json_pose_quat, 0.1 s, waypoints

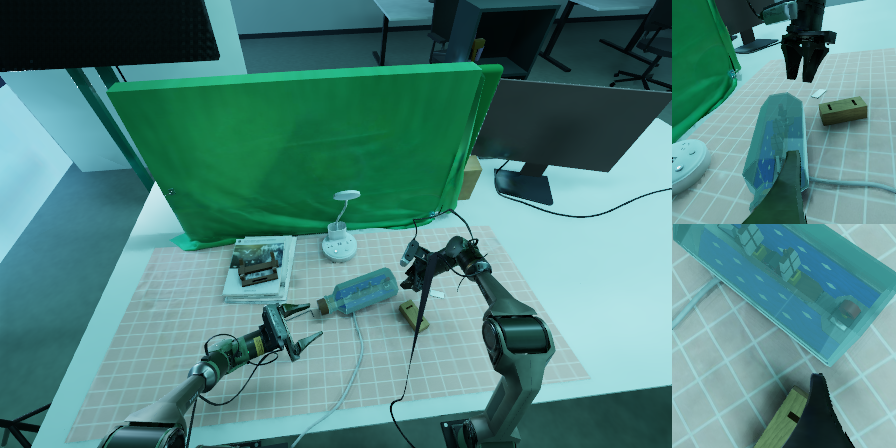R 407 -215 121, 17 45 -88, 83 -54 -11, 46. L 268 84 195, 40 -90 -18, -91 -37 -18, 70. Camera -42 31 916, 66 -4 -75, -8 -100 -2
{"right": {"position": [0.407, -0.215, 0.121], "rotation": [0.163, -0.857, -0.451, -0.187], "gripper": 0.046}, "left": {"position": [0.268, 0.084, 0.195], "rotation": [0.296, 0.603, -0.475, 0.568], "gripper": 0.070}}

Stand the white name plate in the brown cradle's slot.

{"right": {"position": [0.407, -0.260, 0.095], "rotation": [0.127, -0.847, -0.492, -0.156], "gripper": 0.047}, "left": {"position": [0.269, 0.085, 0.195], "rotation": [0.296, 0.602, -0.476, 0.569]}}
